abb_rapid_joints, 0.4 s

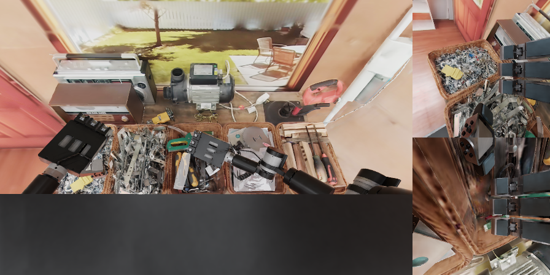R joints 111 -76 -130 -48 -24 -30 9, 392 -3 20, 38 -21 -90, -84 -47 -25, 17, tips -107 -69 128, -91 -89 120, -68 -108 122, -47 -128 116. L joints -71 -33 -13 135 -94 88 -68, 281 348 255, -5 38 -92, 94 34 9, 41, tips -112 65 131, -107 111 130, -84 131 131, -61 150 124. Torso joints 109. Base. Head 0 63. Camera 42 0 864, 45 -1 -89, 0 -100 1
T_ROB_R: MoveAbsJ [111.2,-75.6,-130.2,-48.3,-24.4,-29.6,8.6], vmax, fine, tool0;
T_ROB_R: g_MoveTo 16.7;
T_ROB_R: Set_thumb [-106.8,-69.5,127.8];
T_ROB_R: Set_index [-91.5,-89.2,119.9];
T_ROB_R: Set_middle [-68.4,-108.2,122.0];
T_ROB_R: Set_ring [-46.9,-127.8,115.9];
T_ROB_L: MoveAbsJ [-71.4,-32.6,-12.5,135.1,-94.4,87.8,-68.1], vmax, fine, tool0;
T_ROB_L: g_MoveTo 41.0;
T_ROB_L: Set_thumb [-111.7,65.3,131.2];
T_ROB_L: Set_index [-107.1,110.7,130.5];
T_ROB_L: Set_middle [-84.0,131.0,131.1];
T_ROB_L: Set_ring [-61.1,150.1,124.0];
Set_torso [108.8];
Set_base [0.0,0.0,0.0];
Set_head [0.0,63.0];

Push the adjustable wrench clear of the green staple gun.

T_ROB_R: MoveAbsJ [111.2,-75.5,-130.5,-49.1,-24.5,-28.9,9.1], vmax, fine, tool0;
T_ROB_R: g_MoveTo 15.8;
T_ROB_R: Set_index [-91.6,-89.4,120.6];
T_ROB_R: Set_ring [-47.3,-128.5,116.3];
T_ROB_L: g_MoveTo 40.3;
T_ROB_L: Set_thumb [-112.2,65.5,130.9];
T_ROB_L: Set_index [-106.8,110.4,130.4];
T_ROB_L: Set_middle [-84.0,130.9,131.1];
T_ROB_L: Set_ring [-60.9,149.8,124.0];
